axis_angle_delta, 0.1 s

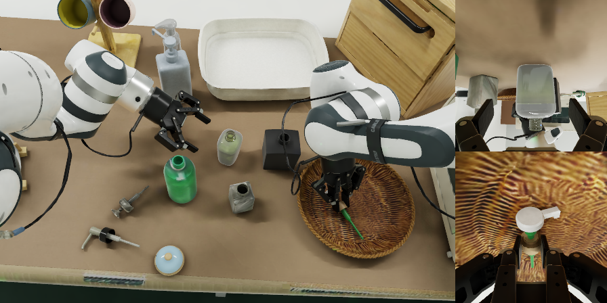R 366 -284 27, -46 -26 -85, 47 -88 1, 26. L 510 52 68, -23 -82 -53, 96 -28 1, 87. Camera -3 1 851, 52 -1 -86, 4 -100 4

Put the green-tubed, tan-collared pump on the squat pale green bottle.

right position: 0.1 0.4 -0.6; rotation: 0.95 -0.23 -0.19 1.0; gripper: 0.0
left position: 0.6 -0.3 -0.3; rotation: 0.42 0.81 -0.40 0.8; gripper: 8.7
